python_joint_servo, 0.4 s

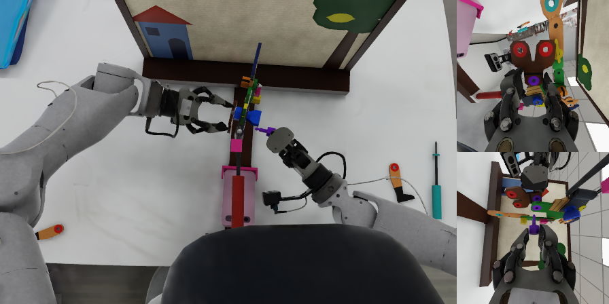R joints -47 -39 -5 -94 -150 41 25, 382 -65 184, 68 72 8, -14 3 99, 19. L joints 19 -61 14 -53 -105 35 -60, 424 36 188, -14 -95 -27, 94 -21 26, 36. Camera 193 31 1072, 17 0 -99, 1 -100 0
right.servo_j([-0.828, -0.682, -0.085, -1.638, -2.620, 0.716, 0.436])
right.gripper.move(0.019)
left.servo_j([0.325, -1.072, 0.247, -0.918, -1.827, 0.609, -1.050])
left.gripper.move(0.036)

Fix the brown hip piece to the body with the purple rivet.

right.servo_j([-0.861, -0.731, -0.014, -1.588, -2.695, 0.711, 0.438])
right.gripper.move(0.000)
left.gripper.move(0.000)
